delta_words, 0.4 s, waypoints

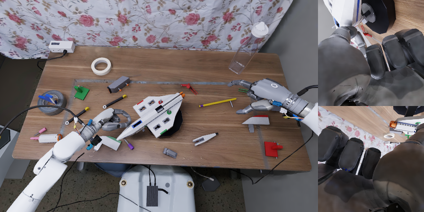R 308 643 336, -55 83 10, 24 27 -93, 94, tips -53 -117 233, -52 -229 233, -13 -144 135, 8 -147 132, 28 -154 129. L -115 774 295, 88 45 -11, -10 42 90, 0, tips -50 162 218, -53 167 220, -25 147 126, -5 154 128, 13 161 121. Camera 947, 1 90 43, 100 -1 0

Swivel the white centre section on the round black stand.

R right 0 L right 46 down 8 near 60 tipnear 1 tipright 1t500499500i500499500
